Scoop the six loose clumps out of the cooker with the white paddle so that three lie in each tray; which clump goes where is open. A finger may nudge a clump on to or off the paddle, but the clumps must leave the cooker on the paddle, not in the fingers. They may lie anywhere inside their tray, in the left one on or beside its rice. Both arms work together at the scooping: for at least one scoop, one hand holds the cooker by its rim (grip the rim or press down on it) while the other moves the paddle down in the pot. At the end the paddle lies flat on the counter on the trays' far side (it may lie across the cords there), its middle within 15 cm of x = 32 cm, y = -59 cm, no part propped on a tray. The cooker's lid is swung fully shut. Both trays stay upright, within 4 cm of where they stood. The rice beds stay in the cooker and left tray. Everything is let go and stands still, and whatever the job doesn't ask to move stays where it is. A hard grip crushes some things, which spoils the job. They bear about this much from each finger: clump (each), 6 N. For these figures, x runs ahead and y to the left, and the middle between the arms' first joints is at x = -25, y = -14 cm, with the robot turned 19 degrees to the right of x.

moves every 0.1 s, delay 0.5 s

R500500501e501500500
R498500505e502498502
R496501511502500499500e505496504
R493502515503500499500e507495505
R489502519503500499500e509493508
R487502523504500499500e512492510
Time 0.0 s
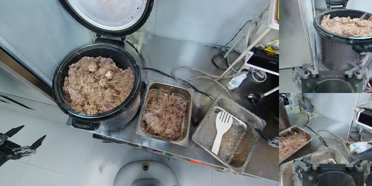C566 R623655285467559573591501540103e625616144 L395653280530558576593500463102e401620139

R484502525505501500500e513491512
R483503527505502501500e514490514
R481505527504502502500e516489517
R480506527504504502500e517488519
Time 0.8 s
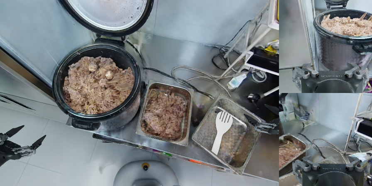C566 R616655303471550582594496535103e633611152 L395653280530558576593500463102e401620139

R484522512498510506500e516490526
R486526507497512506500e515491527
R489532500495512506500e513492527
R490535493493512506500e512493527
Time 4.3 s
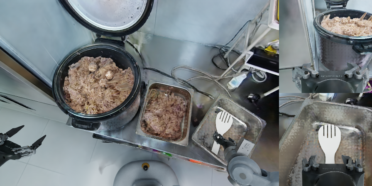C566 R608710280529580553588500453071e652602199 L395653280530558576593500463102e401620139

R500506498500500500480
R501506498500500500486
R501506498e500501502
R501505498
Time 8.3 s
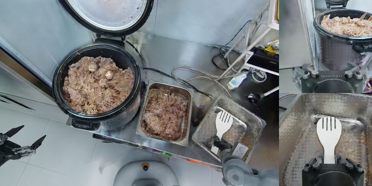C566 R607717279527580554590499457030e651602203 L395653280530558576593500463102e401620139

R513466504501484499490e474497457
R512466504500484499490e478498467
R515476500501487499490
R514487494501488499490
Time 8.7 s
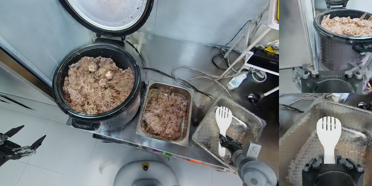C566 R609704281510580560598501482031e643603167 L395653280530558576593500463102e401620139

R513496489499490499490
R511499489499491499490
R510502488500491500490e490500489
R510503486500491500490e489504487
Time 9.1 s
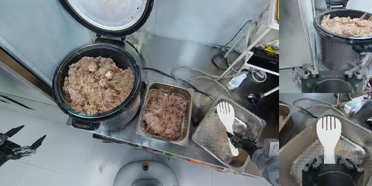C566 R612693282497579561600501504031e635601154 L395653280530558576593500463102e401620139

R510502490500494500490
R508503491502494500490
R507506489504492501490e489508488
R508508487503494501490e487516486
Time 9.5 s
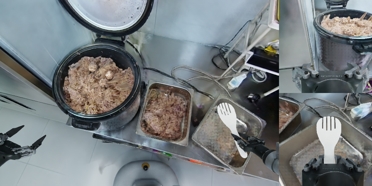C566 R615692277488579559598500520031e632597150 L395653280530558576593500463102e401620139

R506504496509499503490
R502503500515500506490
R502505497516501507490e478525483
R503505497515501506490e478528485
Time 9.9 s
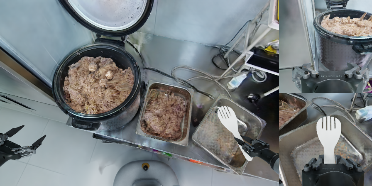C566 R617693273480578560595500532031e628598146 L395653280530558576593500463102e401620139

R502503499514501505490
R502503498512501505490
R502504498506501503490
R502505498
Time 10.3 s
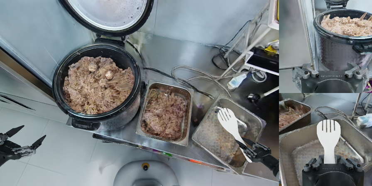C566 R618693272473563573594500535031e622605140 L395653280530558576593500463102e401620139

R501486499
R502469500
R506459503497494498490
R511458506494488497490
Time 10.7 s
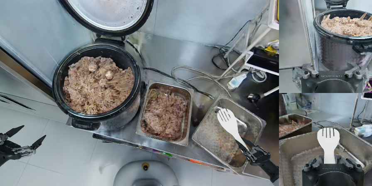C566 R618694272471548582594500534031e616612136 L395653280530558576593500463102e401620139

R516460510493486495490
R519465510493487494490
R518470509494488495490e523503521
R517473508494490496490e521509521
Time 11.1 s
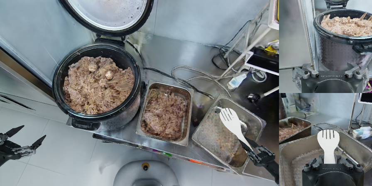C566 R619684272468550580593501536031e617609136 L395653280530558576593500463102e401620139

R512482508498495498490
R505493505
hold
hold
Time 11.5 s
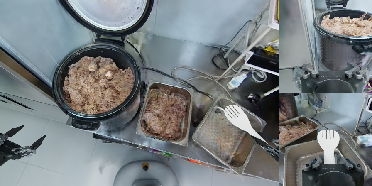C566 R625670275457561567584501554031e625603143 L395653280530558576593500463102e401620139

hold
L500489500500500500460
L500478500500500500460
L500469500500500500460e494474499
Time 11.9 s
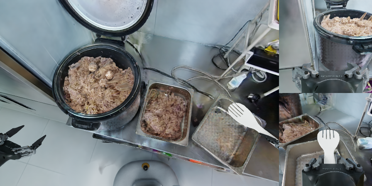C566 R628665277455563564582500557031e629605147 L395653280530558576593500463102e401620139

L501464500500500500460e493467498
L499469500500500502460
L499473500500500501469
L500485500500500500484e498483500
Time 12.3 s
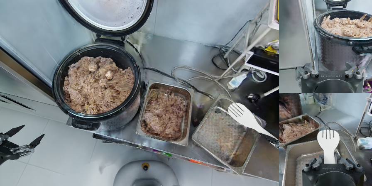C566 R628665277455563564582500558031e629605147 L395647280530558576593499464067e400617139

L499495500500500500494e499484499
L498501499
hold
hold
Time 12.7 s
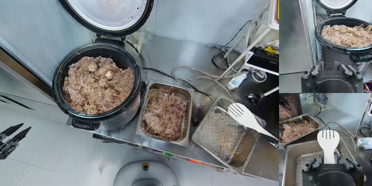C566 R628665277455563564582500558031e629605147 L395636280530558576593500464022e398610139

hold
L502500502500501500500e498501502
L508502508502504499500e493506507
L518504515503507497500e487513514
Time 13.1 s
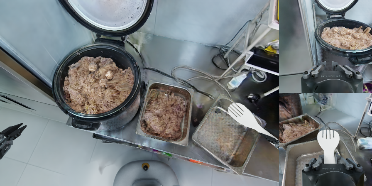C566 R628665277455563564582500558031e629605147 L395635280530558576593500464017e397607139

L527505521504510496500e482518521
L536505527506514495500e477522529
L544505530507518495500e474523538
L551505531507520497500e472521546
L557503530507522499500e472517552
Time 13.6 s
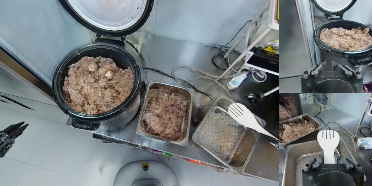C566 R628665277455563564582500558031e629605147 L399635284535556576591499459017e394610143

L562503527507524501500e472511559
L562503523507526503500e474503563
L558505517506526506500e477493565
L551507513506525511500e481483564
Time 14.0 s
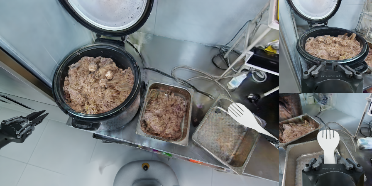C566 R628665277455563564582500558031e629605147 L416637296556546569578500437017e384617157

L541510508505524514500e485472560
L529513504505523517500e490462554
L512516503504520519500e495454546
L496516502504517521500e499449536
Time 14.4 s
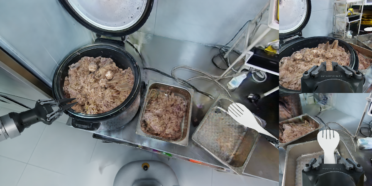C566 R628665277455563564582500558031e629605147 L445639306577545545545513411017e373617184

L482515503503515523500e504447527
L468509503503511523500e507442517
L456505503503508522500e510445506
L450501501502505521500e511451499
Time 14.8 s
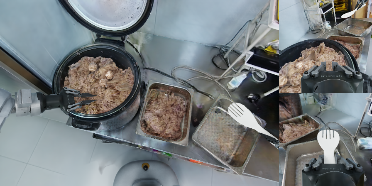C566 R628665277455563564582500558031e629605147 L455644308576560525513525404017e369604203

L448496501501503519500e512456495
L451493499501501516500e512463492
L456492499501500514500e510471491
L467493498500500510500e508480492
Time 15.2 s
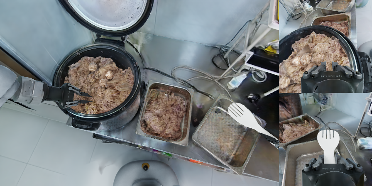C566 R628665277455563564582500558031e629605147 L444648308557581515486528405017e370583212

L481495499500499505500e505488495
L491498499e502495497
L497499499
hold
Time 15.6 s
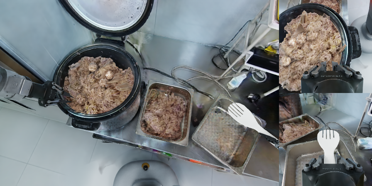C566 R628665277455563564582500558031e629605147 L424646307535592515476524406017e375568210

hold
hold
hold
R498500502e501500501
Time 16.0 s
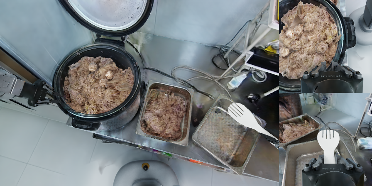C566 R628665277455563564582500558031e630605147 L420645307531594515476523406017e376563209

R494498508501499502490e505502506
R486495518502497504490e511504513
R480493527502496505490e517506520
R473490534503494506490e521507527
R467486539503493507490e524507533
R460483543503492507490e526506540
R453480545503490508490e527504547
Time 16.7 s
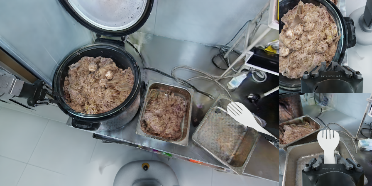C566 R625664280452560564580502559031e632606150 L419645307531594515476523406017e376563209

R447477546502489508490e526502555
R443475545501489507490e524497561
R437472543500488506490e521492565
R433471539499487505490e516486570
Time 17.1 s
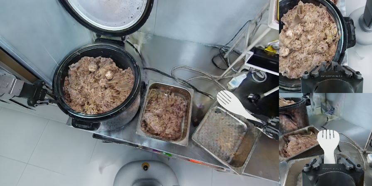C566 R611658296440552561574507567031e641608164 L419645307531594515476523406017e376563209

R430470534498486503490e510479573
R428472528497487501490e503473573
R426475523496487499490e496466572
R429476518496488496490e488457570
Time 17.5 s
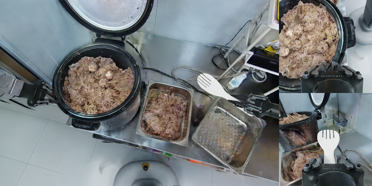C566 R587648314426544551561514578031e649606188 L419645307531594515476523406017e376563209

R431478514496489494490e480452565
R434483508496490492490e472449559
R438488505496491490490e465445552
R443492502496493488490e459443545
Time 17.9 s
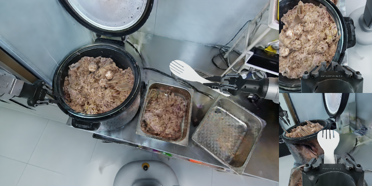C566 R556636325416543533545520587031e651596217 L419645307531594515476523406017e376563209

R450496501497495486490e453443536
R456499499498496485490e449445528
R463502499499498484490e446447520
R469504500500499484490e445451513
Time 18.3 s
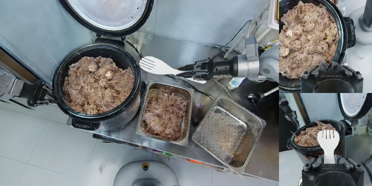C566 R525628329418555517533522592031e637573243 L419645307531594515476523406017e376563209

R475505501501500485490e445456507
R480505502502501485490e446461501
R486505502502502485490e449466497
R489504503503502487490e453472494
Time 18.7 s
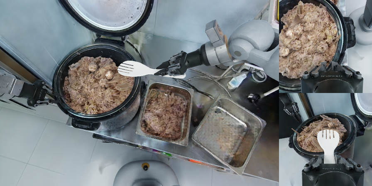C566 R507627328430571511533518593031e617551254 L419645307531594515476523406017e376563209

R493504504503503489490e458478493
R496503504502503491490e464483493
R498502504502502492490e471487494
R499501504502501494490e479492495
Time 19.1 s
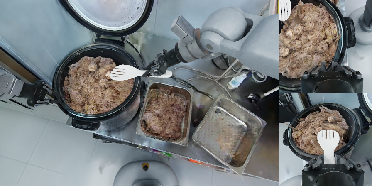C566 R500629328445582513537510592031e599537255 L419645307531594515476523406017e376563209

R499500502501501497490e488495497
Re496498498
hold
hold
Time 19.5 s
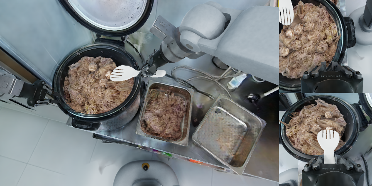C566 R497630329457588518541502591031e584530253 L419645307531594515476523406017e376563209

hold
hold
hold
L500502501
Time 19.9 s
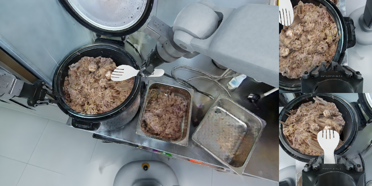C566 R497630330459589519542500591031e580528251 L419645307531594515476523406017e377563209

L500504500
L500506500
L501506500e506488501
L501503501e508484501
L499503500
L500506500
L500506500
L501506500e503494502
L501504500e505492502
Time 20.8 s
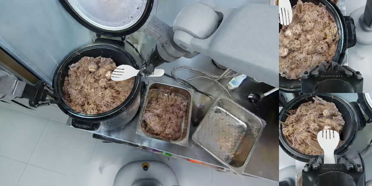C566 R497630330459589519542500591031e580528251 L419647307531594515475523406017e377561209

L500504499
L501505500
L501506501
L501506500
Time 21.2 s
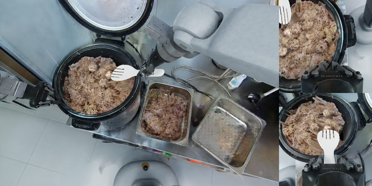C566 R497630330459589519542500591031e580528251 L419648307531594515476524406017e378559209

L500500500
L500500500
hold
hold
